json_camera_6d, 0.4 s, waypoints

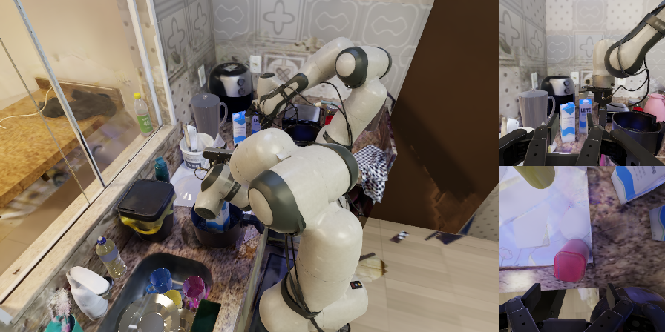R 81 -131 1467, 0 75 66, 33 -63 71, 89. L -72 -78 1131, 18 -65 74, 98 12 -14, 42. Camera 1031, 0 -75 -66
{"right": {"position": [0.081, -0.131, 1.467], "rotation": [-0.945, -0.214, 0.249, 0.328, -0.626, 0.707], "gripper": 0.089}, "left": {"position": [-0.072, -0.078, 1.131], "rotation": [0.002, -0.754, -0.657, 0.983, 0.121, -0.137], "gripper": 0.042}}

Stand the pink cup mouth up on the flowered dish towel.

{"right": {"position": [0.065, -0.123, 1.475], "rotation": [-0.942, -0.227, 0.247, 0.335, -0.627, 0.703], "gripper": 0.089}, "left": {"position": [-0.072, -0.078, 1.132], "rotation": [0.001, -0.753, -0.657, 0.983, 0.121, -0.137], "gripper": 0.042}}
